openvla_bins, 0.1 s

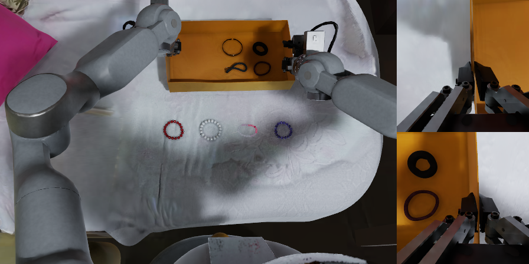R 273 -209 1139, 0 -26 97, 100 0 0, 5. L -93 -231 1146, 0 2 100, 100 0 0, 8. Camera 1099, 0 -31 -95

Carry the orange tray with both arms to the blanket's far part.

128 129 130 128 128 128 0 128 129 131 128 128 128 0
